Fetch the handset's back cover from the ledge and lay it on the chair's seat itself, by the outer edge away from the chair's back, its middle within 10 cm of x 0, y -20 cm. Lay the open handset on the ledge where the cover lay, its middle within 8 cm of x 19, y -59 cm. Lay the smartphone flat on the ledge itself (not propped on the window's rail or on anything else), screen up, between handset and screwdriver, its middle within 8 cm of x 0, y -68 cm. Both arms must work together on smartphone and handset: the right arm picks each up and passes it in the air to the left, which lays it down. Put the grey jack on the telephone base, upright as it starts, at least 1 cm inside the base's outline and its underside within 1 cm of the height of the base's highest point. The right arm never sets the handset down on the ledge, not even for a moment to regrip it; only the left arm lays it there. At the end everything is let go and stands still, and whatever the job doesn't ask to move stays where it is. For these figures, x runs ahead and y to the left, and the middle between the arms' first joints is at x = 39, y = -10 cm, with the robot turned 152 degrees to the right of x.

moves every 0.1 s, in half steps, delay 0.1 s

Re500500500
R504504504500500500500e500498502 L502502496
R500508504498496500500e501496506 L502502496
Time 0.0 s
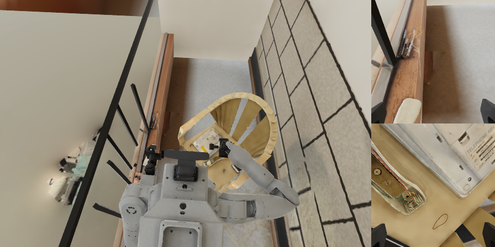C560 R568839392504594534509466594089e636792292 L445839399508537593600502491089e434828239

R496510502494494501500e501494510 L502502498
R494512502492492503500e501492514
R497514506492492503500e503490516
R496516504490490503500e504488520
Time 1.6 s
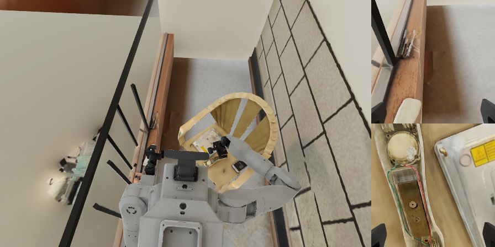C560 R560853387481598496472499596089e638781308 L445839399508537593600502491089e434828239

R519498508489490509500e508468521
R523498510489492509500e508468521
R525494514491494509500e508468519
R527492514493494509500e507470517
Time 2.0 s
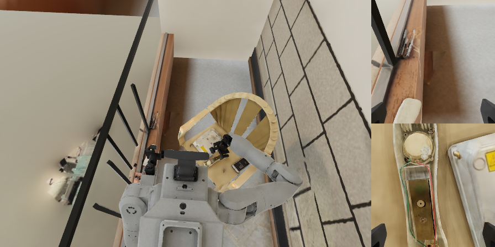C560 R561854386476596485464505593089e639776312 L445839399508537593600502491089e434828239

R527490514493494509500e507470515
R527490514493496509500e507470513
R527490514495498508500e505472514
R525488516497498508500e505474512
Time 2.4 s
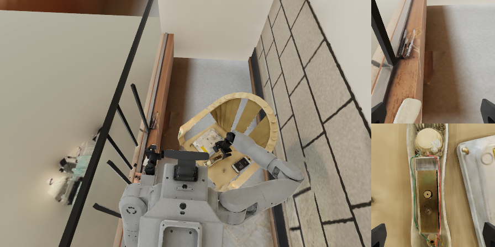C560 R565853386469592476457510590089e640770315 L445839399508537593600502491089e434828239

R525488514497498506500e505476510
R523488514497500506500e505480510
R521488514497500506500e503482508
R521490512498500504500e504484506
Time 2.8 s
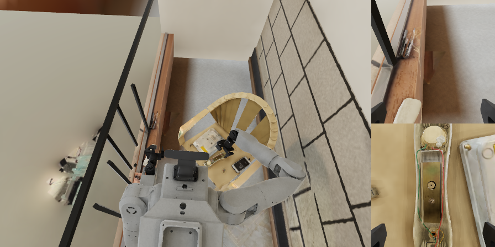C560 R568851387465589472455510588089e641766317 L445839399508537593600502491089e434828239

R519494510500500502500e502486504
R513494509500502502500e502490502
R511496507e502494500
R508498505e502498500
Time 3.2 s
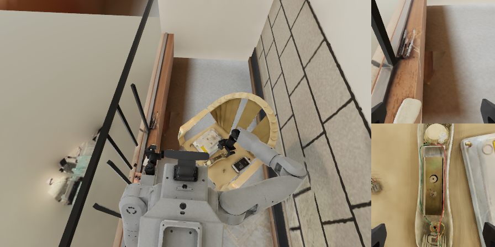C560 R570850388463588470454510588089e642764318 L445839399508537593600502491089e434828239

R506500503
R504502504
R504502504
R504502502
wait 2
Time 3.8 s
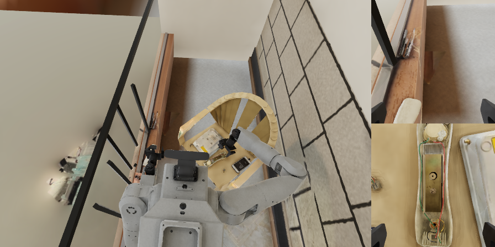C560 R571850388463588471454510588089e642763318 L445839399508537593600502491089e434828239

hold
R502508500500500502473 L498512496501498506500
R502514498500500502473 L496524494501498514500
R502528496500500500484 L487544493492496525500
R497540490 L479568492481494532500
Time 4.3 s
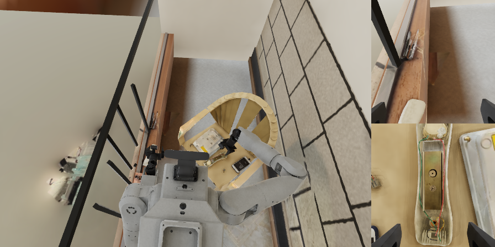C560 R571851389463588471454510588061e642763318 L444839399506536593600506492089e434828239

R493546489 L460582499468490525500
R489548487e490532497 L448588504463488513500
R487542491e490532497 L443578509469488495468
R485542483 L439572509479486484468
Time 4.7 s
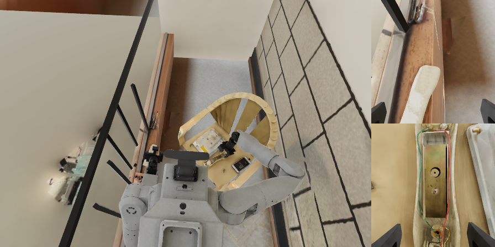C560 R571859387462588471455510589061e641767317 L437857397493556583598520495083e433830243

R487532487 L456558502489488483481
R490522495 L480546496497490486500
R494514499500500500477 L501526494499496490500
R496508500500500500477 L502510496
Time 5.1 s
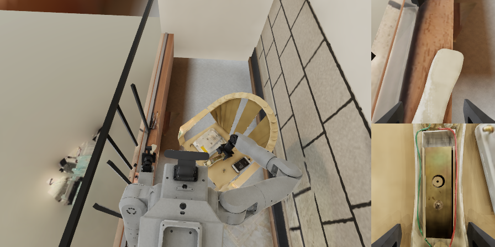C560 R569864385462588470455511588056e639770317 L428867398492562578599511502057e435831246

R498504500500500500487
R498504498500500500489 Le490500499
R498504498500500500489 Le490498499
R498504500500500500489
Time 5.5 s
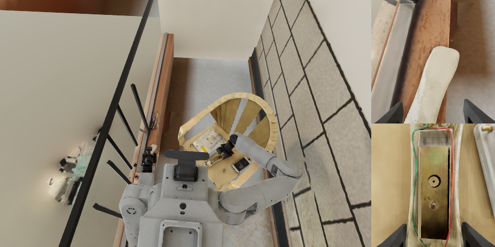C560 R569865385462588470455511589050e639771318 L428868398493562578600509502057e436831246

R498502500
R498500500
R498486502
R498474500
R504442498
R510414497
